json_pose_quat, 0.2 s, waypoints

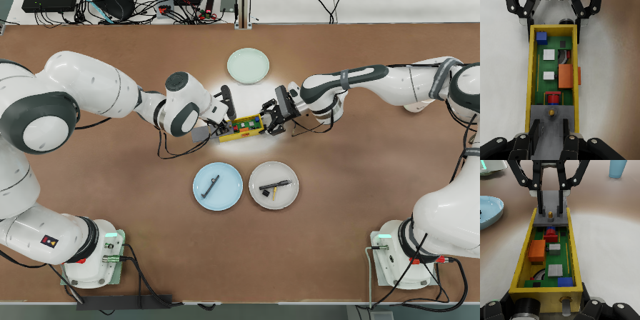R 454 -48 19, -17 83 -53, 98 21 1, 71. L 424 85 62, 8 -33 -94, -98 -21 -1, 31. Camera -91 17 1055, 35 1 -94, 0 -100 -1
{"right": {"position": [0.454, -0.048, 0.019], "rotation": [0.374, -0.548, -0.682, -0.309], "gripper": 0.071}, "left": {"position": [0.424, 0.085, 0.062], "rotation": [0.105, 0.767, -0.619, 0.136], "gripper": 0.031}}

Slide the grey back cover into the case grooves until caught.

{"right": {"position": [0.455, -0.048, 0.010], "rotation": [0.372, -0.556, -0.677, -0.306], "gripper": 0.030}, "left": {"position": [0.430, 0.062, 0.062], "rotation": [0.104, 0.767, -0.618, 0.136], "gripper": 0.000}}
